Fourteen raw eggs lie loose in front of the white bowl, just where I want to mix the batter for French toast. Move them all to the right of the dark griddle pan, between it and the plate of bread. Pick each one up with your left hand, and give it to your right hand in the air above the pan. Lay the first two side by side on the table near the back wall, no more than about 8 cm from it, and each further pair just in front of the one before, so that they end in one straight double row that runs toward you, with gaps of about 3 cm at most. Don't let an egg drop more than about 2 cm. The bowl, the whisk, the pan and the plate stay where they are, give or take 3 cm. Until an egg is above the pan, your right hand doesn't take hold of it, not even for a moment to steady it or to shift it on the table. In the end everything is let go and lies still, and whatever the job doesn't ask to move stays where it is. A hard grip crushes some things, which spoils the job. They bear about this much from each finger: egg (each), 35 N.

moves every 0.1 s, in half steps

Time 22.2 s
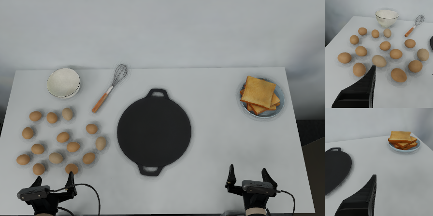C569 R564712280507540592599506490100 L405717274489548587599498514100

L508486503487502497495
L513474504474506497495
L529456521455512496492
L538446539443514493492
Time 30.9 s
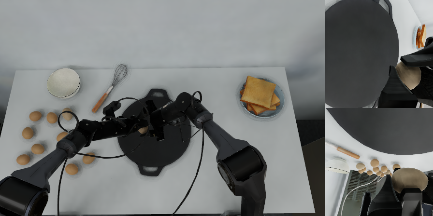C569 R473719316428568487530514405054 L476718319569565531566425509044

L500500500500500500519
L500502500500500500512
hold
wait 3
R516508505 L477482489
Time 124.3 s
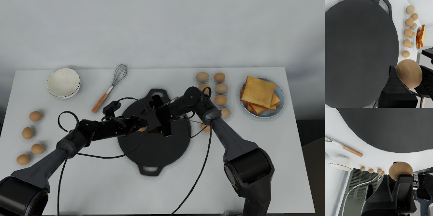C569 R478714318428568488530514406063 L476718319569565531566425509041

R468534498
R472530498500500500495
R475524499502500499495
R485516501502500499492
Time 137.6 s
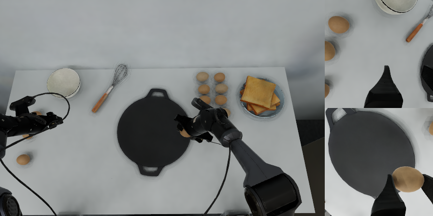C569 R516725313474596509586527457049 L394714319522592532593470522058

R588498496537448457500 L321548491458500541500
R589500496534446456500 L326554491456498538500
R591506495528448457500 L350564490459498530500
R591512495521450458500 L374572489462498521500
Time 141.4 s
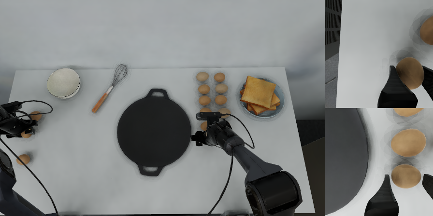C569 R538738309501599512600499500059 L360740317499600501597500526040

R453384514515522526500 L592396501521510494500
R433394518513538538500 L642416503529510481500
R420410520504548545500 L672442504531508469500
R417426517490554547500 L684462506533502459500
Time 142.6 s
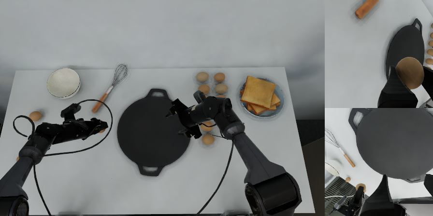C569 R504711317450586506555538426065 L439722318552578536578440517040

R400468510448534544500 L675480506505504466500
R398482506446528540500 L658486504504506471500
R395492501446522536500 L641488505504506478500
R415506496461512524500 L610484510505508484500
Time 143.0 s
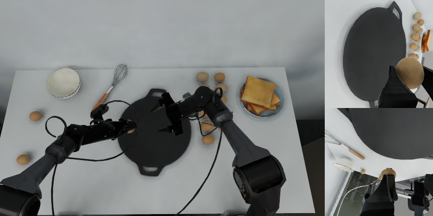C569 R487710319431572493531520407065 L468720318565567535568428513041

R433514491474506515500 L586484511506508490500
R461508493488500508500 L549486509504506496500
R478498496 L523490506
R487490502 L508492507
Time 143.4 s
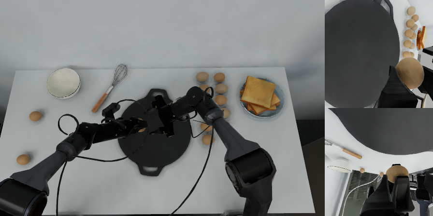C569 R481714318429569487530513405065 L476719318568565533566426510041

R492486502 L504494504
R492488502 L504494504
R492488502 L504494504
R494490501 L504494503
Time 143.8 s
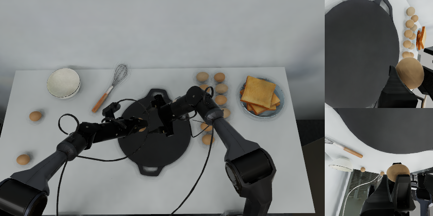C569 R481713318428569488529514405065 L476719319568565534566426509041

R496492500 L503496501
R497496499
hold
hold
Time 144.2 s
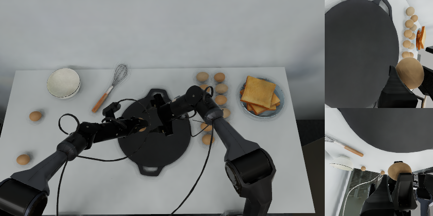C569 R480712318428568488529514406065 L476719319568565534566426509041

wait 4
R488510499
R477520498
R468528498
R465532502
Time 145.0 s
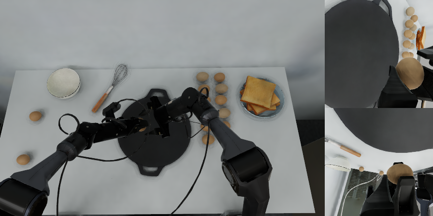C569 R476715317428568486531513406065 L476719319568565534566426509041

R471528505502504499495
R474524506504504500495
R486514507504504500492
R492508506504502500492
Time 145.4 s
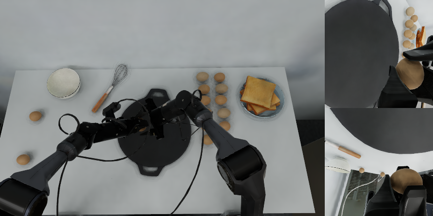C569 R473718317428568487529513405056 L476719319568565534566426509041

R498506505502500499492
R500506504502500499492
R501506502502500499492
R502506499502500499492
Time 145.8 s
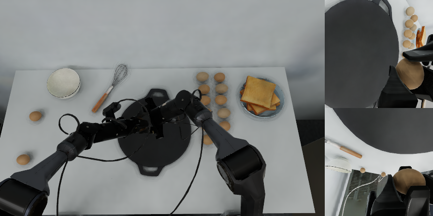C569 R472718317428568488529514405050 L476719319568565534566426509041

R502506499502500499495
R502506499502500499495
R502506499502500499506 L498500501500500500519
R502506499 L500500500499500498519
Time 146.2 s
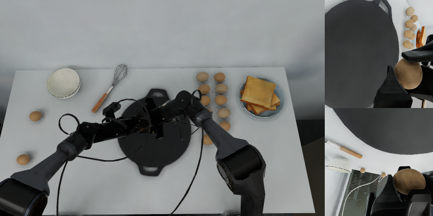C569 R472718317428568488529515405049 L476718319568565534566426509052

L500500500499500498512
hold
R501496502
hold
R515508508 L478482487
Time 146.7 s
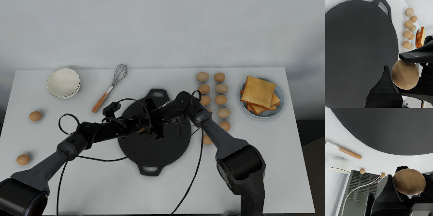C569 R472719317428568488529515405049 L476718319568564534566425509058

R530516516499500498500 L453462474
R569520513509498491500 L401462480507496510500
R605520508516496483500 L360476489513490518500
R628514496534482474500 L332498504524500535500
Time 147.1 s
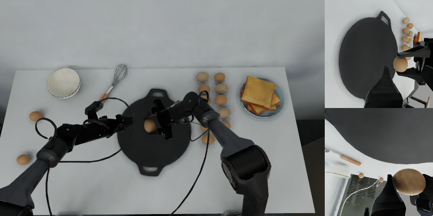C569 R480723318431571489531515406049 L464711318566564539567426507058

R637502496549472469500 L323508513531514549500
R631496495556462465500 L322516515530532564500
R625496496557458462500 L322518515527542572500
R618498495555454462500 L328516519521552574500
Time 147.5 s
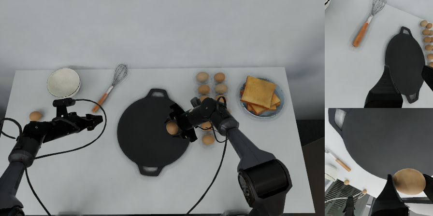C569 R503723316448585499555533423049 L431711323548575546587454484058

R615498494552452461500 L333522519515556575500
R614498496548450458500 L339528518505560573500
R614498496546450457500 L341530517500562572500
R616498496542448454500 L341534517493564571500
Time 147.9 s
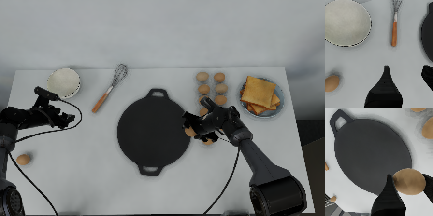C569 R521723314466594509580534451049 L404713327529588538587491452058

R620498494539446453500 L341536517487564569500
R628502492536446451500 L335544520479562566500
R634504491532446448500 L331552520476562564500
R632512492522450451500 L351562519472554552500
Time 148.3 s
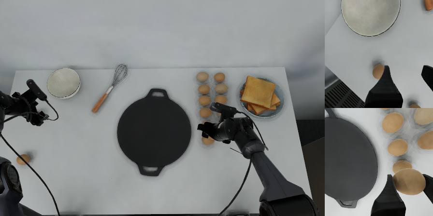C569 R540725311486597518597517482049 L378720332507597524564514424058

R628518492514456453500 L371570515470546544500
R589530496506470468500 L420572509476530528500
R552538501504480480500 L455570504483518515500
R523526506502490490500 L480546501490508507500
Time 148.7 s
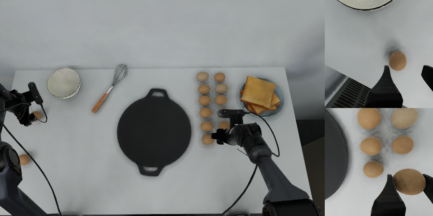C569 R553730310499598520600502499049 L366731334497599511548511413058

R512516505502496495500 L489524501496504504500
R509506504 L492508502
R507502505 L493504504
R506502504 L493504504
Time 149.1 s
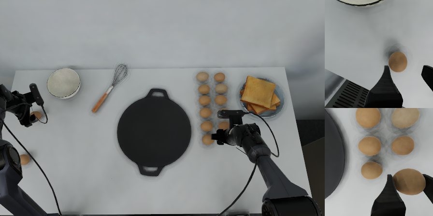C569 R554731310499598520600501500049 L366732333497599510547510413058

R506502504 L493504504
R506502504 L495504503
R505502502 L496504502
hold
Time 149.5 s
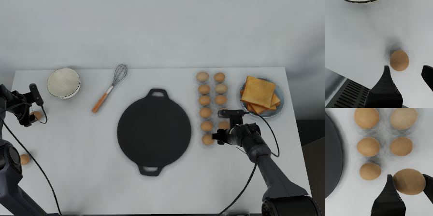C569 R554731310500598521600500501049 L365732334495599510547511412058

hold
hold
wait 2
R500522500 L499520498496498497500
R503544501 L497538499494498496500
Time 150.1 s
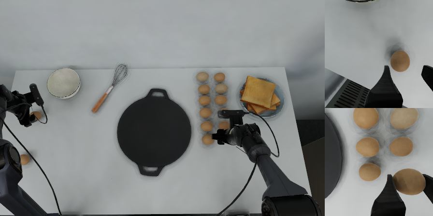C569 R555733310500598521600500500049 L365734334496599509547510412058

R503558501 L498552501494498496500
R503560501 L498552505
R499548503 L496542506500498500495
R499538503 L498534505500498500495
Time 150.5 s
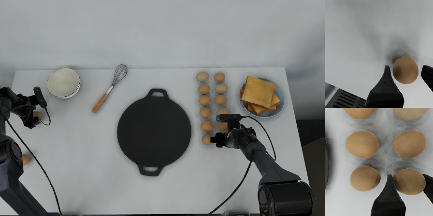C569 R555742310500598520600500500050 L364742334496600507547508412056

R499520503503500501514 L500522500499498498492
R499508503503500501509 L501512497499498498492
R500508496 L503504496499498498492
R501504497 L504502498499498498492
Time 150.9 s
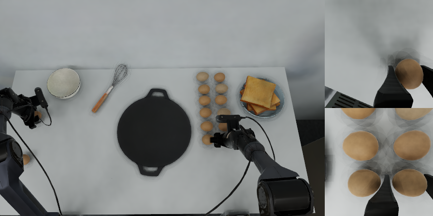C569 R555744311500598522600500500059 L364744335496600507547508412045

L504502496499498498492
L503502496499498498492
L503502496499498498492
L504502498499498498495
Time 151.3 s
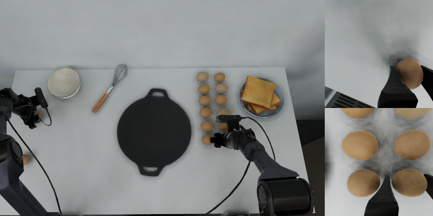C569 R555744311500598522600500500059 L364744335496600507547508412040

L503502496499498498495
R497468499 L503470496500498500506
R497436499 L504436498
R468398507510506511500 L548410494508496494500
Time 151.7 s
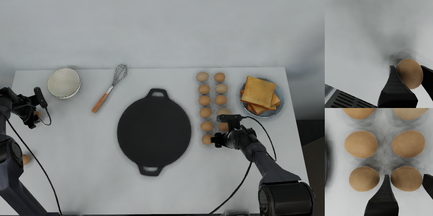C569 R555740310500598521600500500059 L364740334497600507549507413040

R435374517521512521500 L593392489516492487500
R402382522517532538500 L640408486522476469500
R384396522505546551500 L671432484523460453500
R381416517490554556500 L678456485519446444500
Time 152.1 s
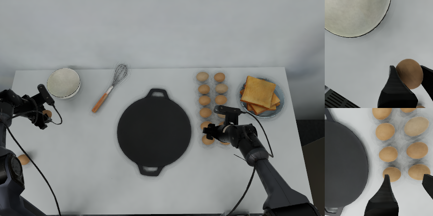C569 R541724313487595528597519484059 L386728329512598516562505422040

R382426514480556559500 L674464489516438438500
R386436513473554558500 L668468492509436437500
R386446510466552557500 L662468493506434436500
R386454508458550555500 L662470493497434436500
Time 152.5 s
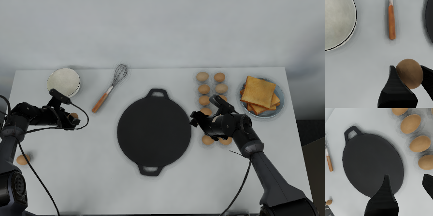C569 R526715316468592524581540456059 L411725326533591525582485445040

R386456508453546553500 L662470493492434435500
R383460507447542551505 L667472490483438435500
R382462505445540550505 L673472487479440436500
R374466503441534547500 L676472486474448439500
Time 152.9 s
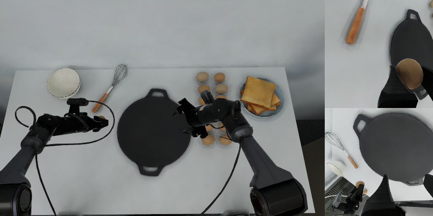C569 R506710319446584510550541424063 L442723322554577532584448483040

R369470501436530546500 L676472486471454443500
R371484497436522538500 L658472490474466453500
R377496492438518533500 L642474489478476460500
R404508487455510522500 L611482494485488474500
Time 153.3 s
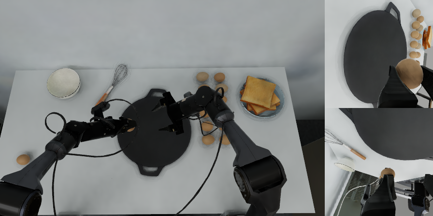C569 R487711320431572494531522407063 L467720319566568532569428508040

R428516485471504514500 L588484496494498483500
R458506487486500507500 L552484505501502493500
R476494492496500504500 L526482512504502496500
R487486497 L512484514
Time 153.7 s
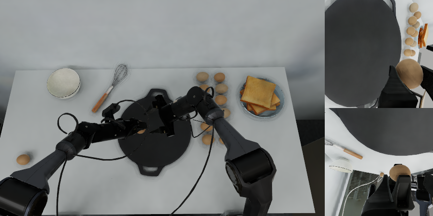C569 R481714318429569488530514406063 L475720317569566530566426511040

R488484499 L507484514505500497500
R490484498 L506484513505500497500
R489484496 L506484513506500499500
R492486497 L505488511
